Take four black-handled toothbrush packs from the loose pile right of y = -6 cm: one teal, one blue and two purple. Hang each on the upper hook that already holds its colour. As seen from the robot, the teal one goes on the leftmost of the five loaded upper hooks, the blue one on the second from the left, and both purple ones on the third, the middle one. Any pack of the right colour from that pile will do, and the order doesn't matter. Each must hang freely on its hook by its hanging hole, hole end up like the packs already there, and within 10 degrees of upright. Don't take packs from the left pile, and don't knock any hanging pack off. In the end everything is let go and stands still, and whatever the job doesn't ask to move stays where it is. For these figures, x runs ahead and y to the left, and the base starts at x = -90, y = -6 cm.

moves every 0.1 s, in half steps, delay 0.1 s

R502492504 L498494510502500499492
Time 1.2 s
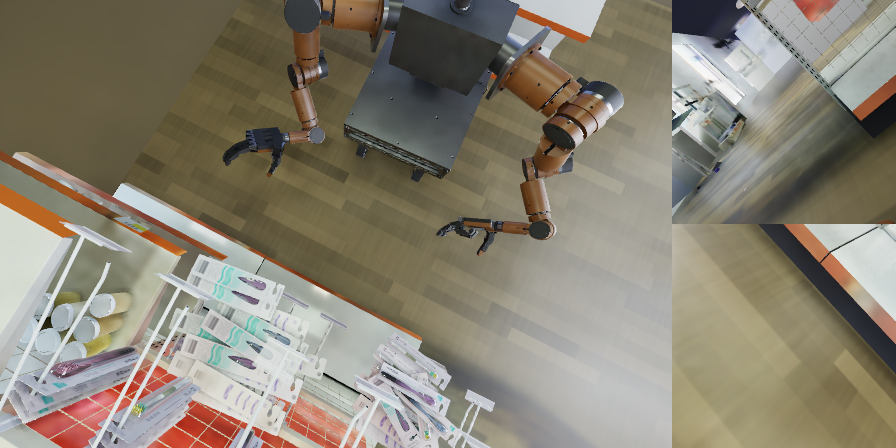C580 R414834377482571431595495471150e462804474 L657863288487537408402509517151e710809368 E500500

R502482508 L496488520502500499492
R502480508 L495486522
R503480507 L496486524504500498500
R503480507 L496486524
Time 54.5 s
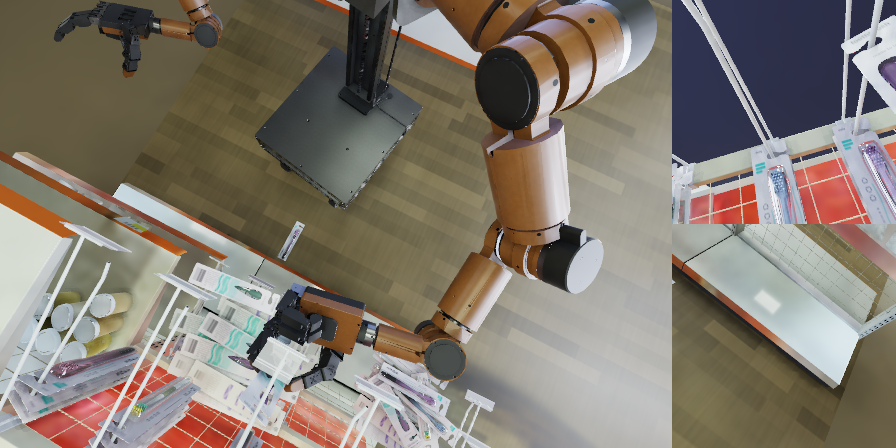C580 R324721424468571437587495450150e383673494 L476649208459453421429462559033e591651269 E524529

L497498495
L497498495
L497500497
L497500497499500502500
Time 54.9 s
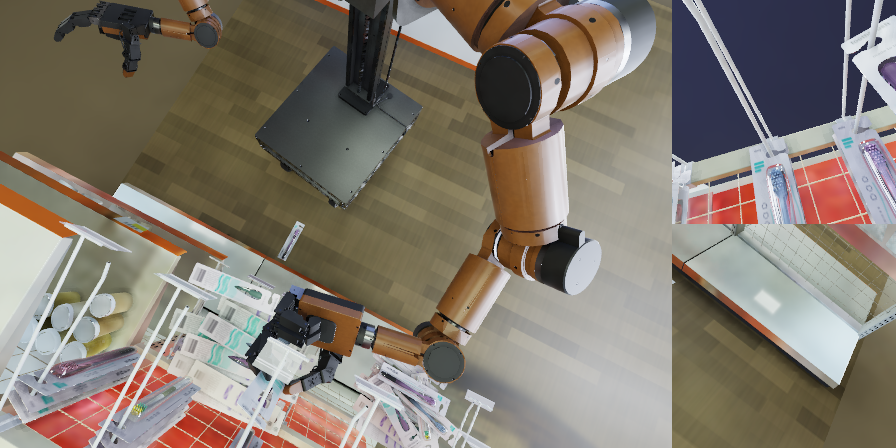C580 R324721424468571437587495450150e383673494 L476649207459453421429462559033e590651269 E524529

L499500496
L497500497
L497498497
L497498497
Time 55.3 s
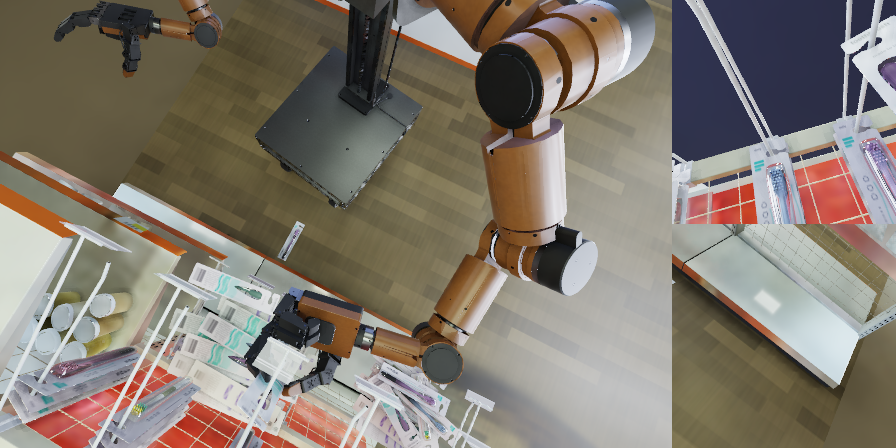C580 R324721424468571437587495450150e383673494 L475649206460453422429462559033e588651269 E524529

L497500497
L497500497
L499500496
hold
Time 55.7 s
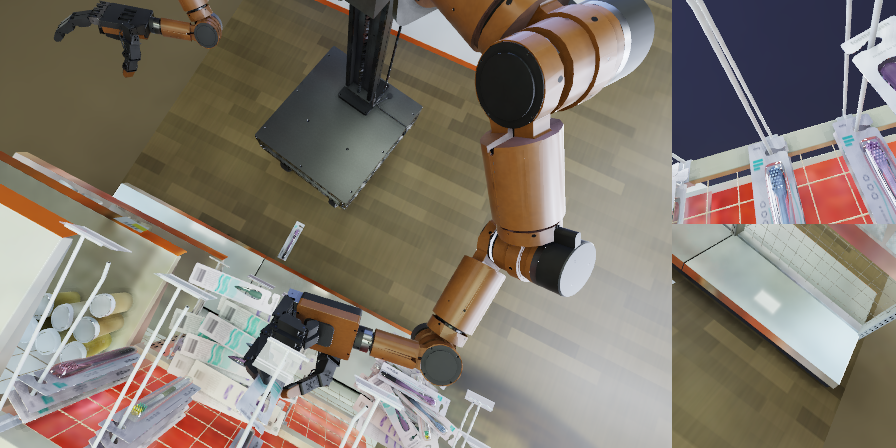C580 R324721424468571437587495450150e383673494 L475649205460453422429462560033e587650268 E524529

hold
hold
hold
L500498500500500500540
L500498500500500500540
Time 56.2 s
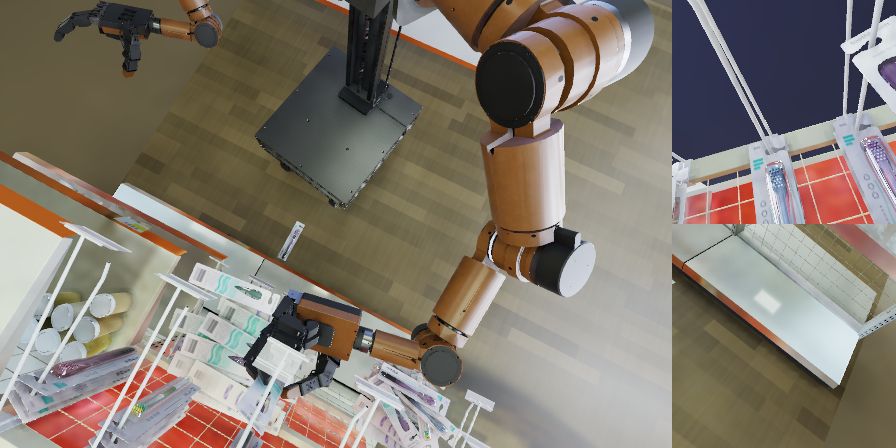C580 R324721424468571437587495450150e383673494 L475649205460453422429462560047e587650268 E524529

L500500500500500500524
L500500500500500500512
hold
hold
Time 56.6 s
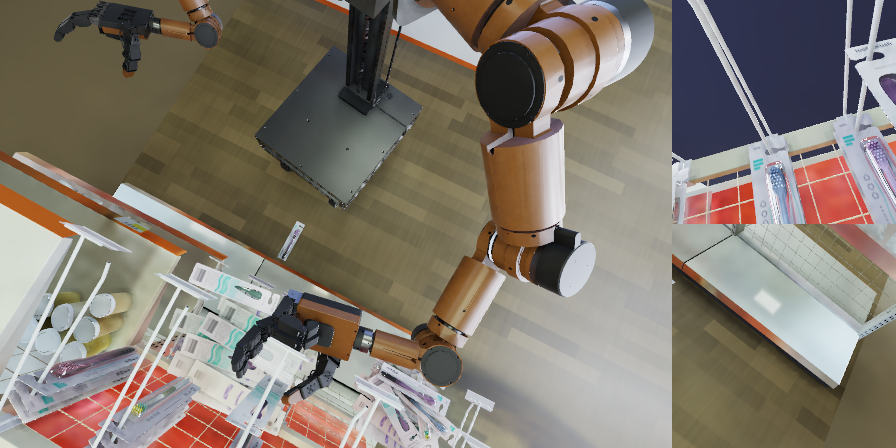C580 R324721424468571437587495450150e383673494 L475649205460452422429462560085e587650268 E524529

hold
hold
hold
hold
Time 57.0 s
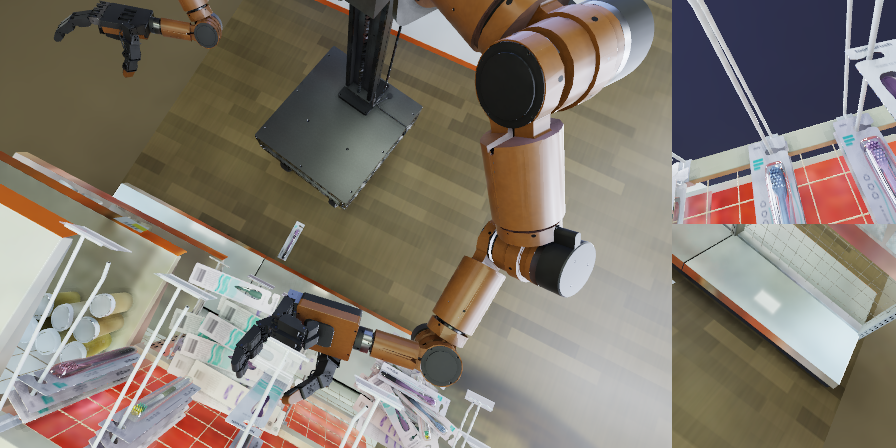C580 R324721424468571437587495450150e383673494 L475649205460452422429462560085e587650268 E524529

hold
hold
hold
L513508509e514506507
L540526529e547520523
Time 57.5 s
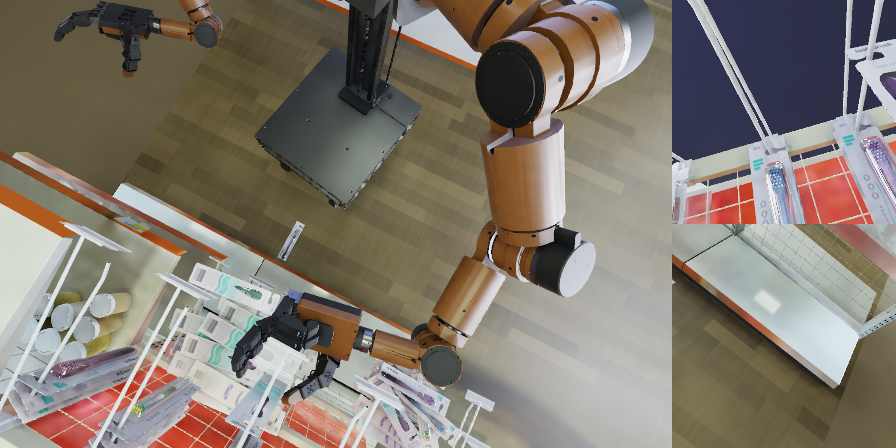C580 R324721424468571437587495450150e383673494 L475649205460452422430462560085e588651269 E524529

L562540544e571526536
L553534538e562518532
L522516515e526506512
L505502503
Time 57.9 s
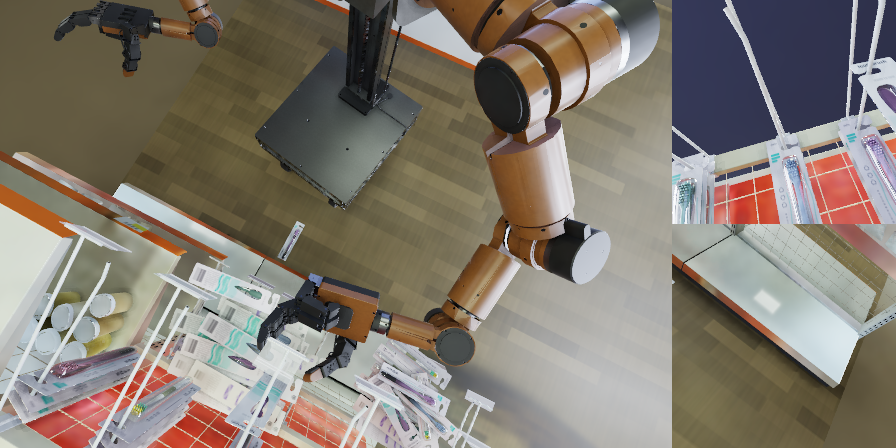C580 R324721424468571437587495450150e383673494 L485655213460452422430462560085e598655274 E524529

hold
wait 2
L492500502e497496497
L468500514505502495500e494492491
L440500531508506490500e487484482
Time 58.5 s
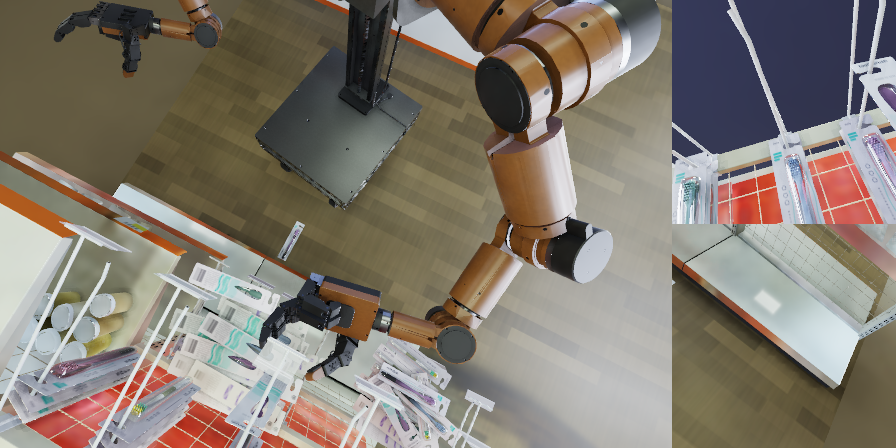C580 R324721424468571437587495450150e383673494 L484656213459454421429462559085e599654274 E524529

L417496549509508487500e481476474
L408496563513508485500e480468470
L409494576512506483500e480462468
L416494588512506481500e481456465
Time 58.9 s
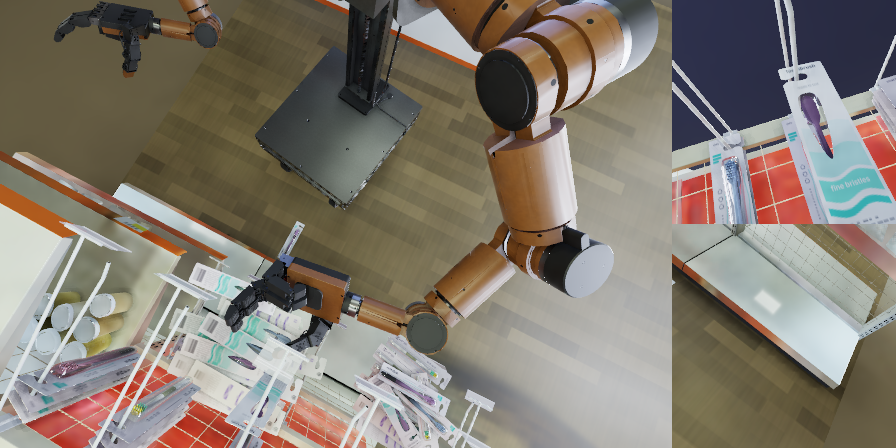C580 R324721424468571437587495450150e383673494 L466656225451467419428464559085e595648268 E524529

L430494593512504481500e483450465
L448492591513500485500e486448466
L466490589513500486500e489448470
L481494583515498486500e491450473
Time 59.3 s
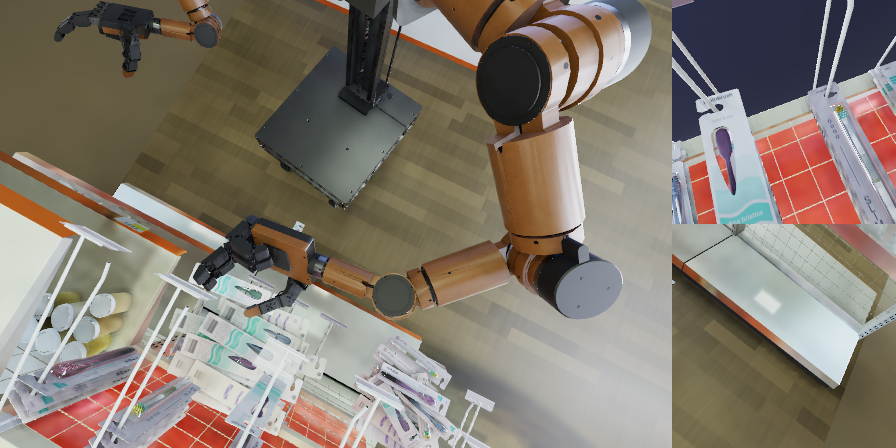C580 R324721424468571437587495450150e383673494 L452656244447483417423468556085e592638261 E524529

L494494569512496489500e495454479
L501492555508498492500e498460484
L506496540509498494500e499470488
L505496521e501482494
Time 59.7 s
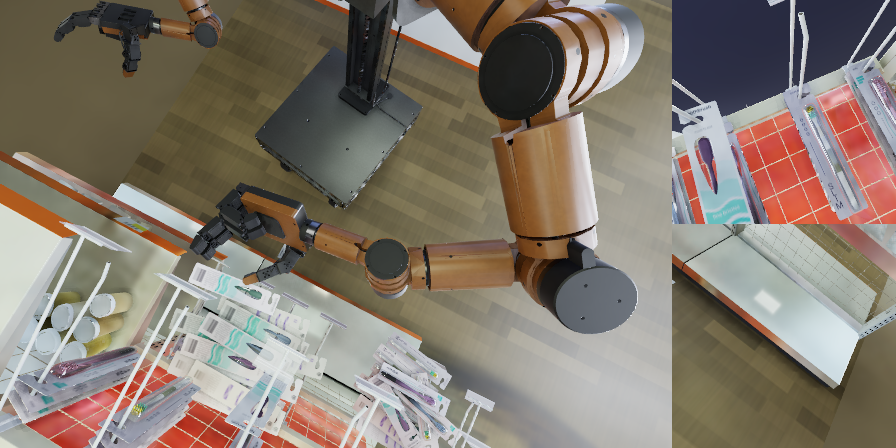C580 R324721424468571437587495450150e383673494 L451655258448496415419469550085e590629257 E524529

L502498510e501492498
hold
hold
hold
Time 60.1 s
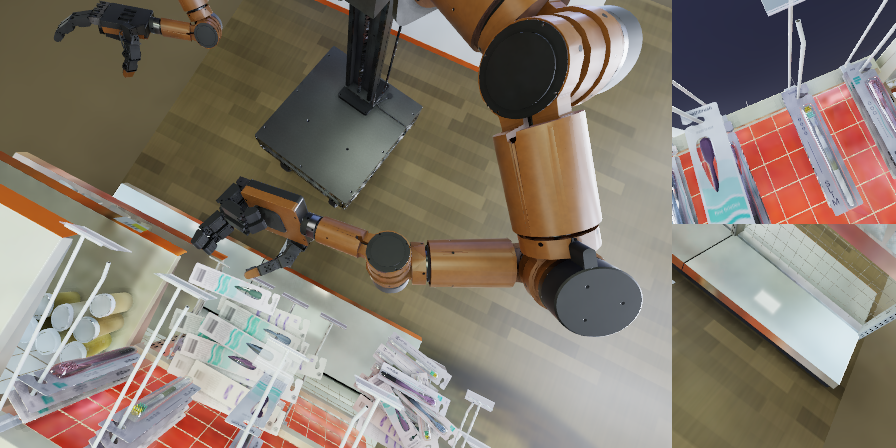C580 R324721424468571437587495450150e383673494 L452655260448497414419469550085e590628256 E524529

hold
L496498491502496500500e496500501
L483496471507486502500e485514506
L468494444511474510500e470534513
L458494422518464514500e456548521
L453496410527454516500e442558531
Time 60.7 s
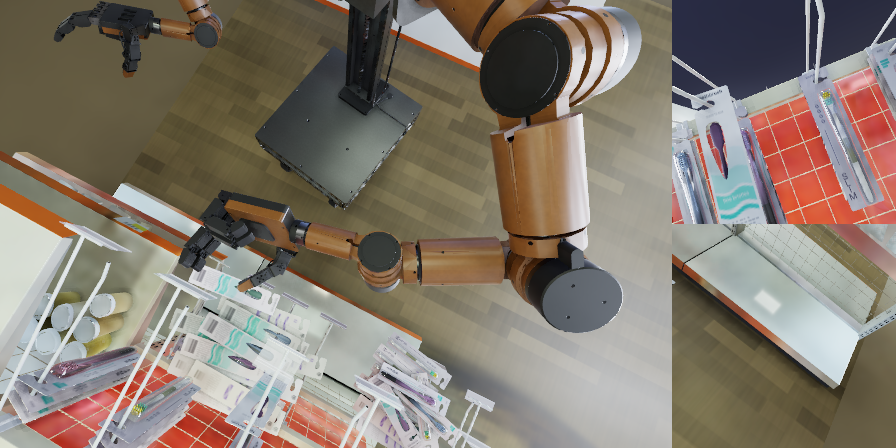C580 R324721424468571437587495450150e383673494 L447654250462501407414462535085e585633259 E524529

L454502404532446521500e426566543
L461510407537442524500e414566554
L467530426545440524500e406560564
L475540446547440526500e399550576
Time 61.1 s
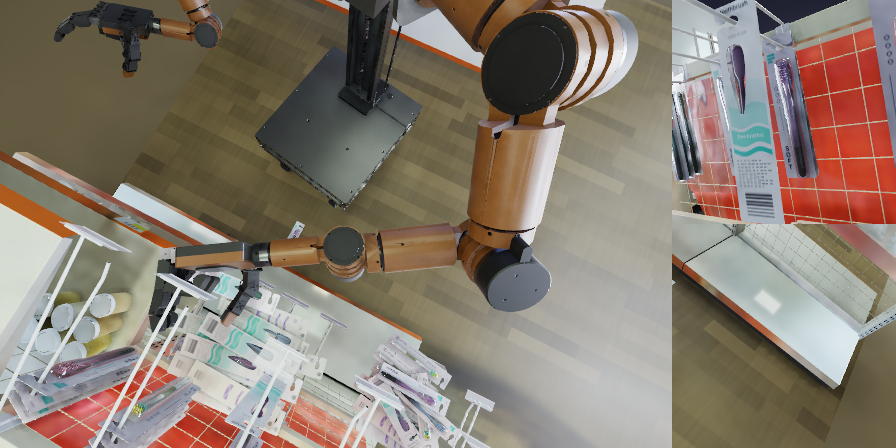C580 R324721424468571437587495450150e383673494 L439657229502525403417446485085e569646269 E524529

L478554477552440528500e396542587
L481562505550444527500e396530595
L482564537547450524500e403516600
L485564563544452522500e409504600
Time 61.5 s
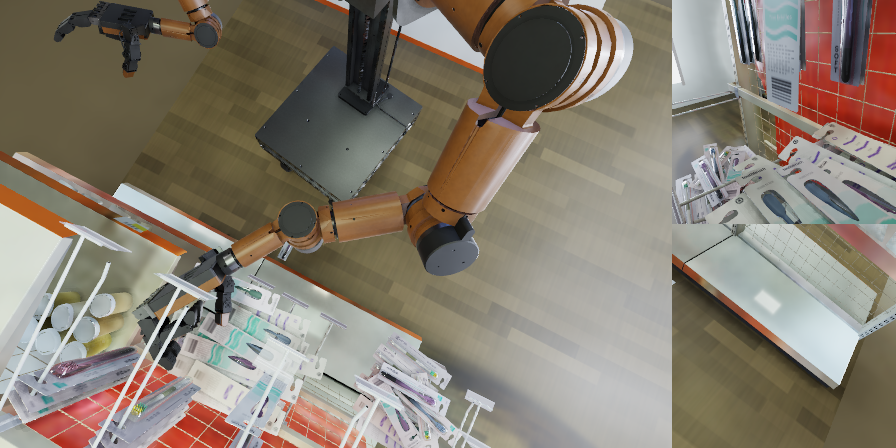C580 R324721424468571437587495450150e383673494 L435669225533562429448449432085e548654288 E524529

L483558584540458521500e417492600
L485546592533466517500e433486590
L488536594528470514500e444480582
L490524585521478511500e457480568
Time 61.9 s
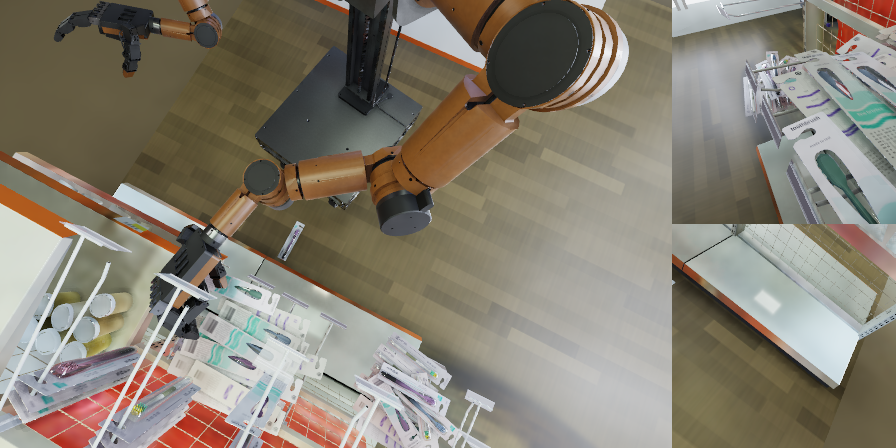C580 R324721424468571437587495450150e383673494 L432682243539584461480467408085e532653307 E524529

L491514566514486507500e471484550
L495506538507492502500e482488529
L497500515e493494512
hold
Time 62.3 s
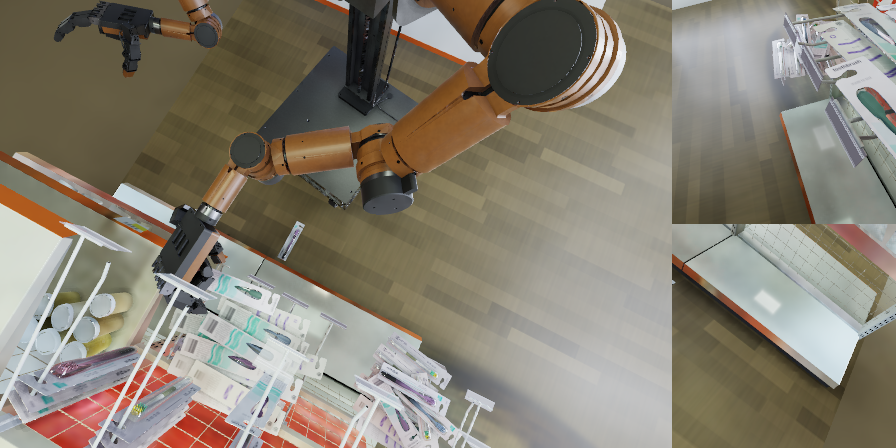C580 R324721424468571437587495450150e383673494 L431684254539588473491474404085e526650317 E524529

hold
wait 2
L497508497504500499489
L493516496506500499489
L493514496505498497500
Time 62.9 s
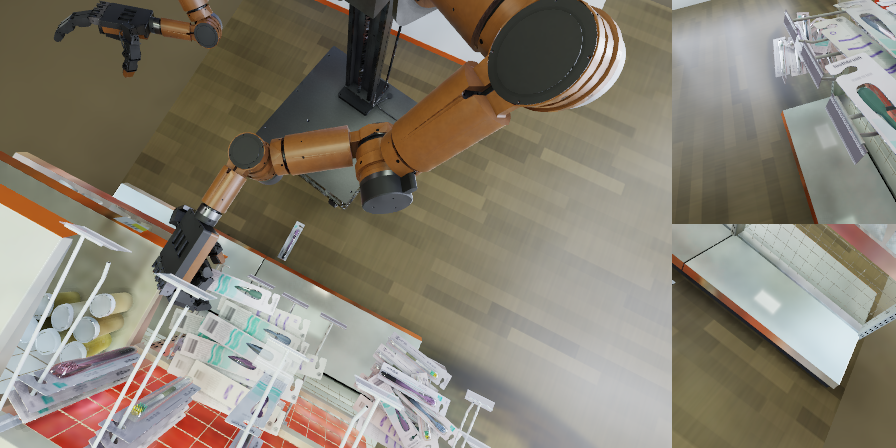C580 R324721424468571437587495450150e383673494 L430686254539588474491476403074e525650317 E524529

L497514497
L497512497504500499500
L499512496e498492484
L501510498e502494481
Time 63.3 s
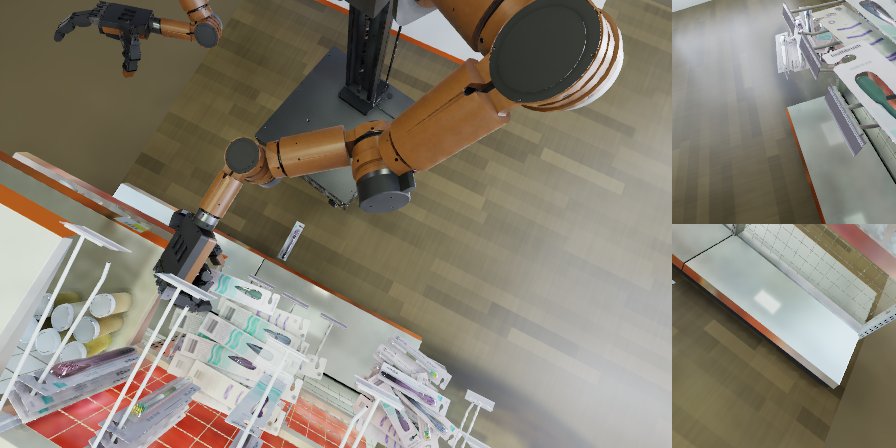C580 R324721424468571437587495450150e383673494 L429689253541589478491480403074e523648317 E524529

L503506495
L503508497
L504508499
L503506497
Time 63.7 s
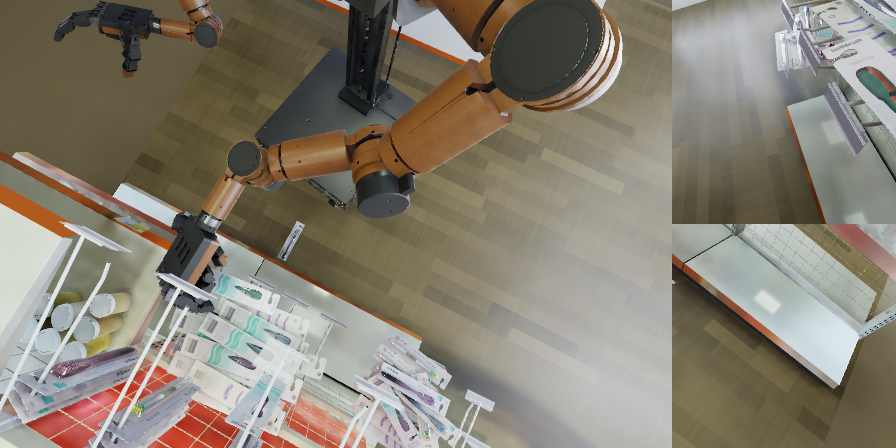C580 R324721424468571437587495450150e383673494 L430691253540589478491480403074e524647314 E524529

L503506497
L504506499
L504506499
L502504500e501496487
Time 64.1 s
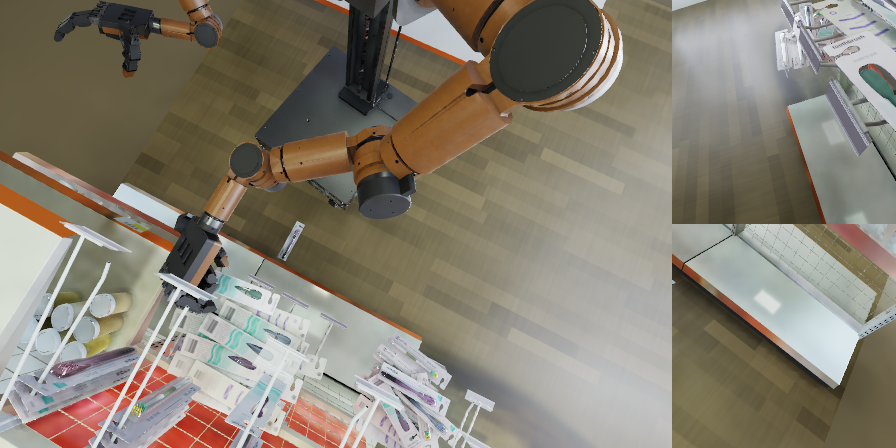C580 R324721424468571437587495450150e383673494 L431692252541589478491480403074e524648314 E524529

L502504500e501494485
L501500498
L501502498
L501504498
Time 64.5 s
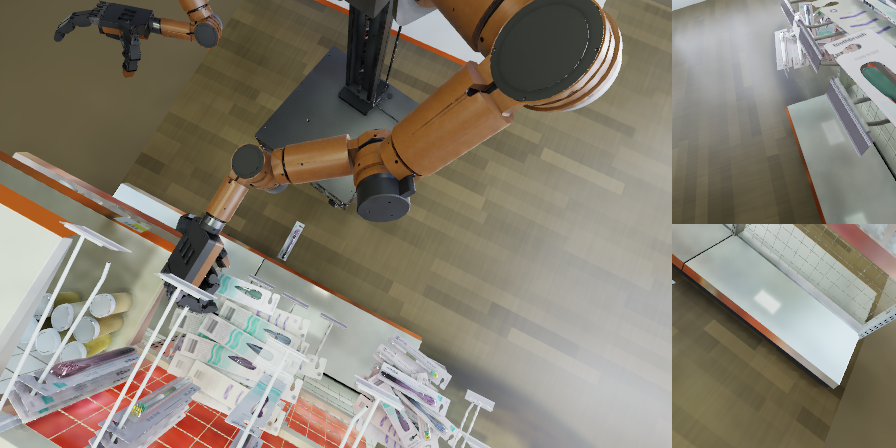C580 R324721424468571437587495450150e383673494 L431693252541589478491480403074e525648312 E524529

L502504500
L502504500
L502504500
hold
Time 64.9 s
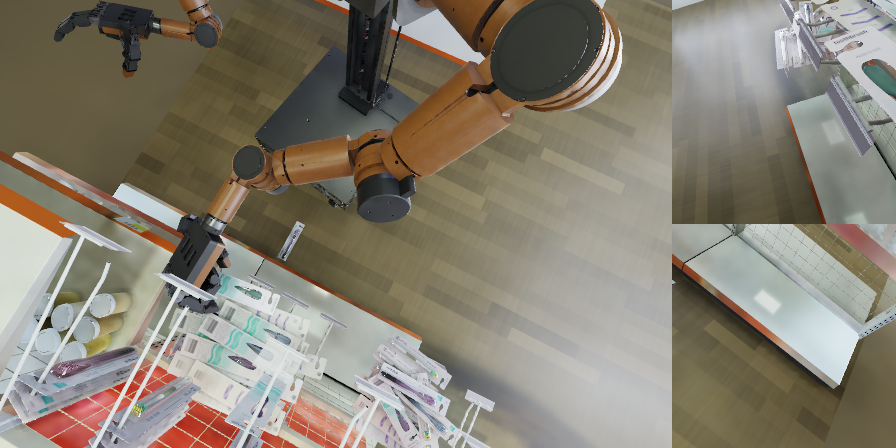C580 R324721424468571437587495450150e383673494 L431694252540589478491480403074e525648312 E524529

L500500498500500500492
L499500494500500500491
hold
L500500498500500500492
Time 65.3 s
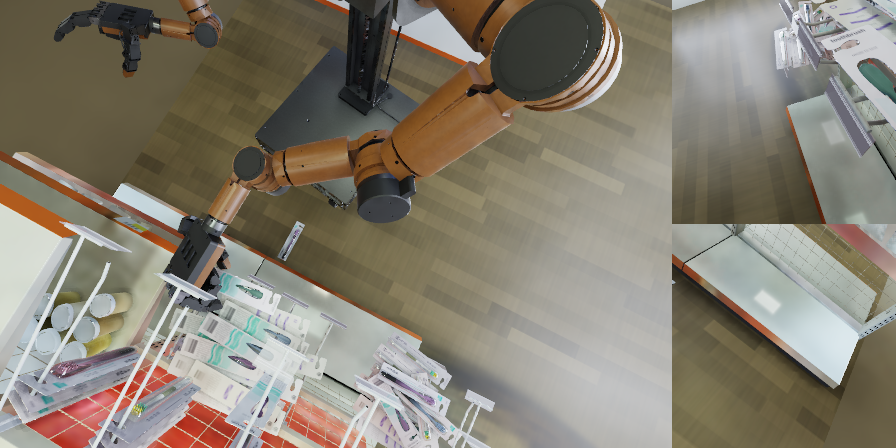C580 R324721424468571437587495450150e383673494 L431695251541589478491480403064e525648311 E524529

L499500496500500500492e497490486
Le499490486
L500496498500500500488
L500500500500500500486
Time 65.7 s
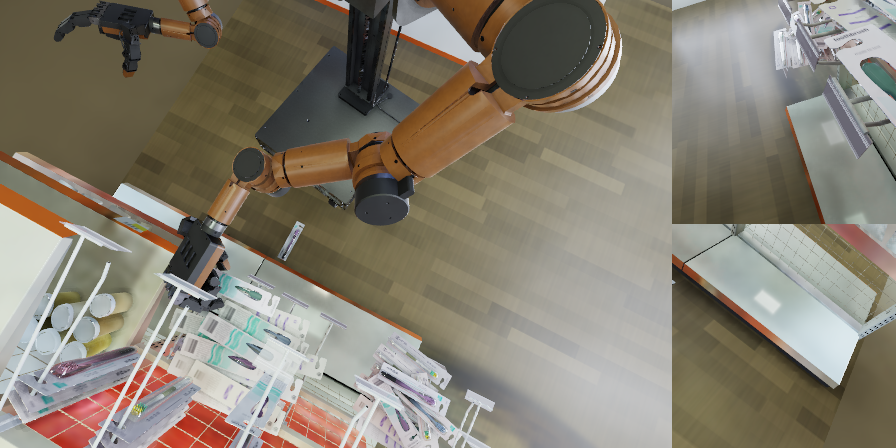C580 R324721424468571437587495450150e383673494 L431695251541589478491480403052e525647310 E524529

hold
hold
hold
hold
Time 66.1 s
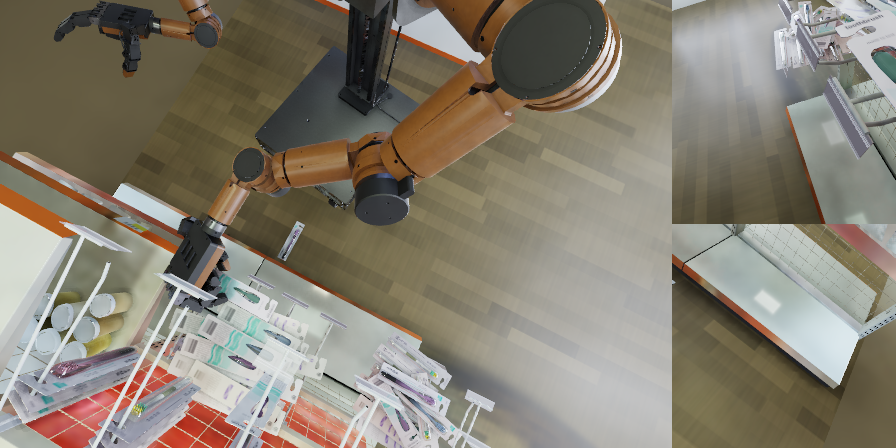C580 R324721424468571437587495450150e383673494 L431695251541589478491480403044e525647310 E524529

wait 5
L501494506
L504490509
L506492515
L507492519
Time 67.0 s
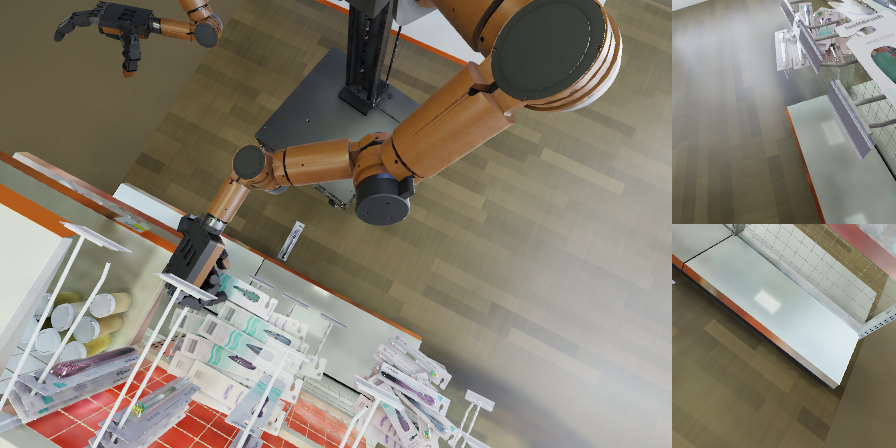C580 R324721424468571437587495450150e383673494 L432693252541589477491479403044e525648310 E524529

L503494512
L502488508
L504478507
L503482505
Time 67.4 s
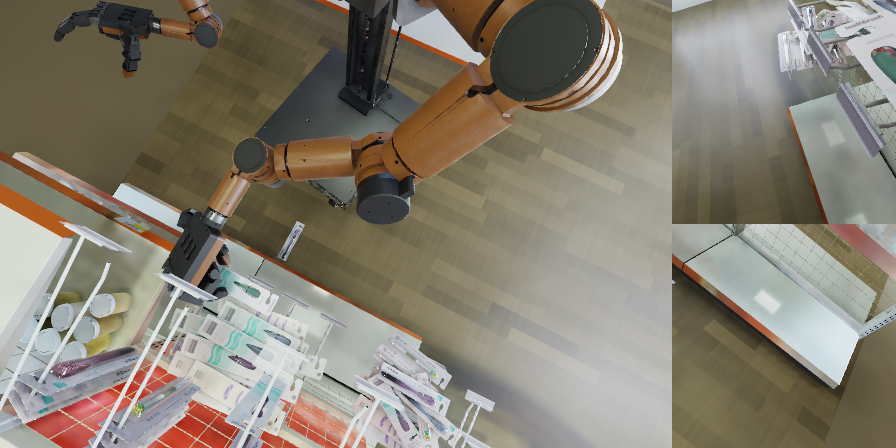C580 R324721424468571437587495450150e383673494 L433691255541588477491479403043e526649311 E524529

L501482506
L502476508e499494488
L501480506e501492485
L501476504
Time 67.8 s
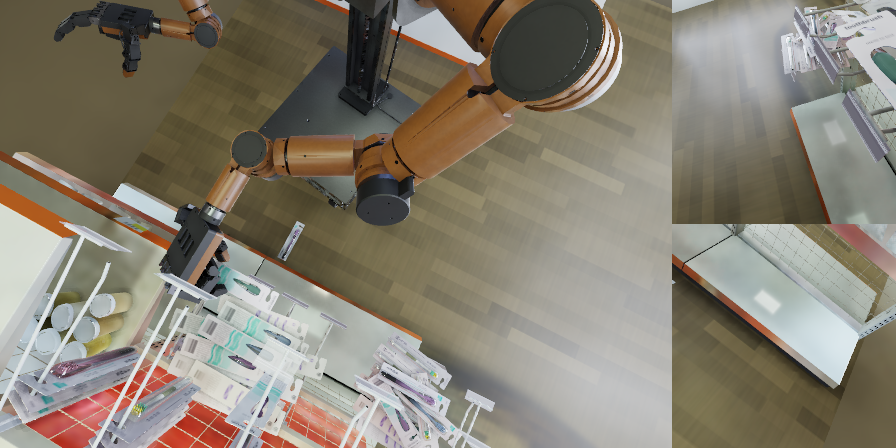C580 R324721424468571437587495450150e383673494 L433686256541589478491480403043e526649310 E524529

L503476505
L501480506
L500492502
hold
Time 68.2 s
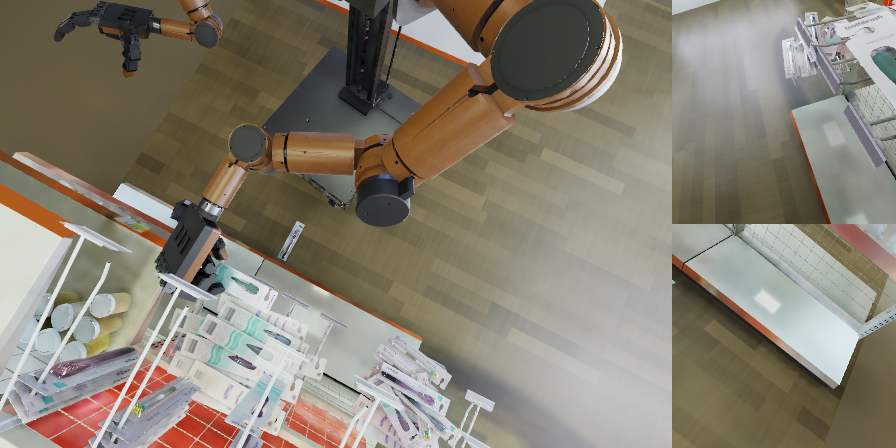C580 R324721424468571437587495450150e383673494 L434682257541589477491479403043e526648309 E524529

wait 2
L499510494
L495518489500496500500
L497516488
L496512493500498500500
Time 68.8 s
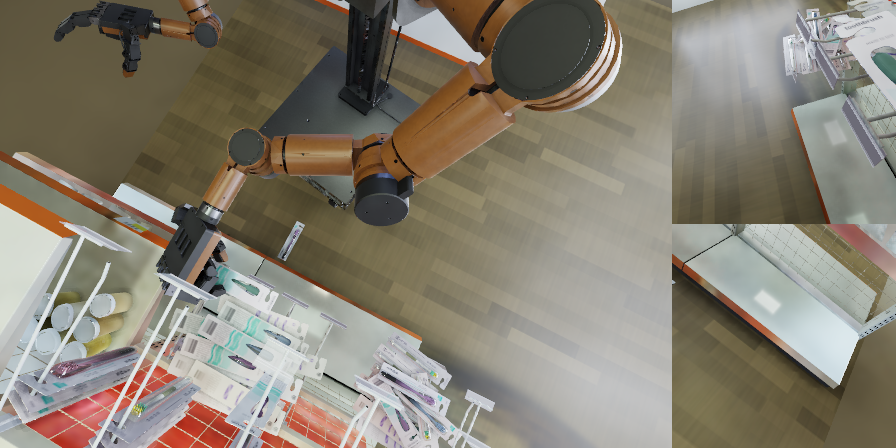C580 R324721424468571437587495450150e383673494 L433685255541589478492480402043e525647310 E524529

L496514491500496500500
L496512491
L498510492
L498510492500498500500
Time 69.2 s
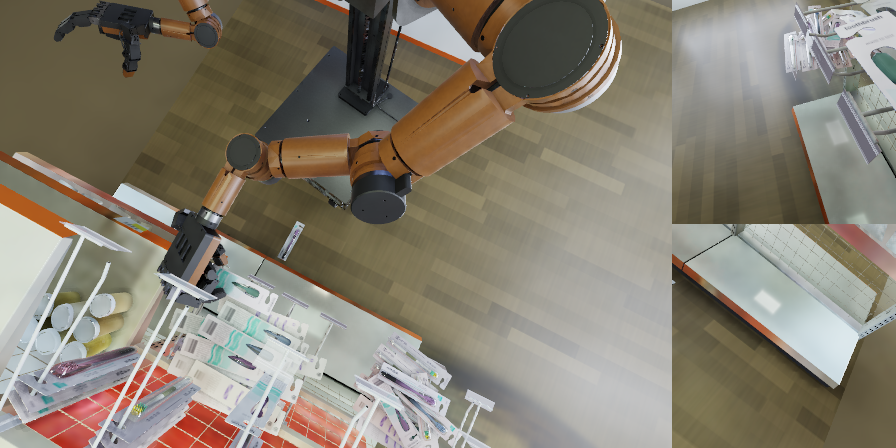C580 R324721424468571437587495450150e383673494 L432688254541589479494480402043e524645310 E524529

L499510494e489482497
L497508495500498498500
L496504493
L499506496500498500500
